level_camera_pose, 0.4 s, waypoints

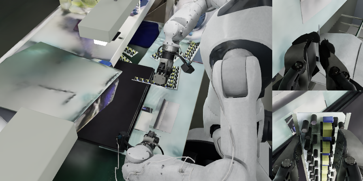R 117 865 883, -22 74 -63, -52 -64 -57, 43. L 71 929 640, 29 49 82, 17 -87 46, 1. Camera 1044, 0 72 70, 100 0 0
R529716471478574437448436443043 L518732410529549582517413546001

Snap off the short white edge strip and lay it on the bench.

R529716471478575437474434430000 L516744392527559576519419556000
